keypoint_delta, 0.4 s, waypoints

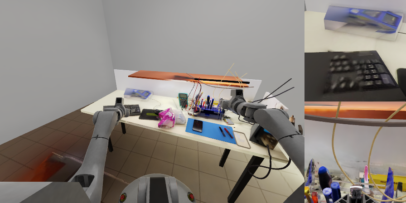R 509 376 738, 16 30 94, 99 0 -17, 10. L -211 458 750, -2 45 89, 100 1 2, 119. Base. Camera 587, 0 46 89, 100 1 0

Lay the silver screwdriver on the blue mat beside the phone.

R461549448495594445483594447 B500500500
